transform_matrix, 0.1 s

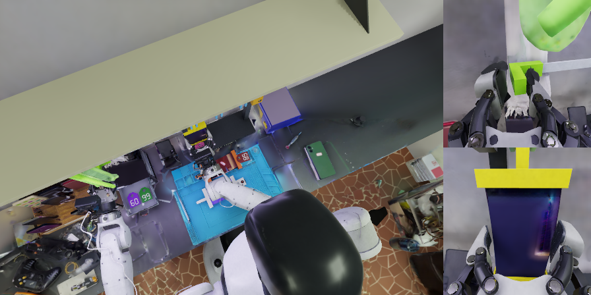R 543 45 218, 95 0 30, 0 -100 0, 89. L 518 410 325, 95 -19 26, -20 -98 -1, 22. Camera 190 89 1228, 24 -11 -96, -41 -91 0
right matrix: -0.302 -0.001 0.953 0.543 0.003 -1.000 -0.001 0.045 0.953 0.003 0.302 0.218; gripper: 0.089
left matrix: -0.257 -0.198 0.946 0.518 0.046 -0.980 -0.192 0.410 0.965 -0.006 0.261 0.325; gripper: 0.022

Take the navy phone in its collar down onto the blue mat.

right matrix: -0.305 -0.002 0.952 0.537 0.003 -1.000 -0.001 0.045 0.952 0.002 0.305 0.219; gripper: 0.068
left matrix: -0.258 -0.199 0.946 0.518 0.046 -0.980 -0.193 0.410 0.965 -0.006 0.262 0.325; gripper: 0.021
